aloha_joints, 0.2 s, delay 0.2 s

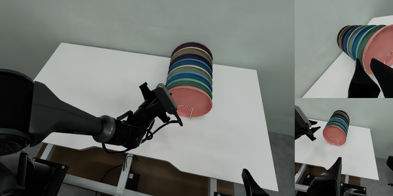R joints 0 0 -28 5 68 -12, 84 -280 321, 81 6 -59, 14 -99 9, 100. L joints -62 116 -48 -49 -54 60, 318 -50 212, 87 -39 -30, -49 -64 -59, 26. Camera 22 -36 661, 50 9 -86, 17 -99 0
[-1.078, 2.020, -0.839, -0.850, -0.944, 1.042, 0.26, 0.002, 0.004, -0.488, 0.085, 1.187, -0.207, 1.00]

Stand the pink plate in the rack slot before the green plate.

[-1.081, 2.016, -0.835, -0.854, -0.938, 1.046, 0.26, 0.002, 0.004, -0.488, 0.085, 1.187, -0.207, 1.00]
